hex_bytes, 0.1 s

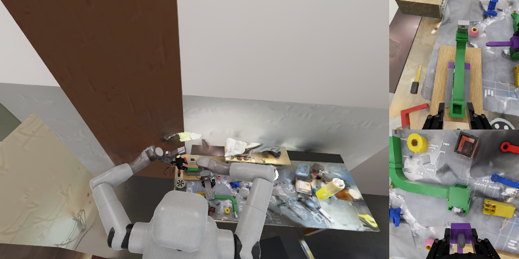R 125 1114 461, 22 97 -2, -97 22 -9, 32. L -40 1083 600, 71 70 7, 11 0 -99, 34. Camera 1193, 2 76 65, 100 -2 0

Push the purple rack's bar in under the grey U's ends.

77B90489F6F27CA852BE5800800800800800800825
